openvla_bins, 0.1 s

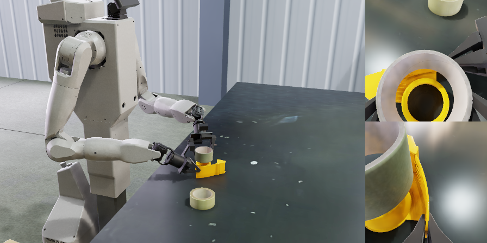R 69 224 1850, 85 42 32, 18 35 -92, 3. L 97 146 1897, 11 86 -50, -99 5 -14, 84. Camera 885, 0 -94 -34

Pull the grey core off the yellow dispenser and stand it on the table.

128 128 128 128 128 128 0 131 124 136 128 131 129 199
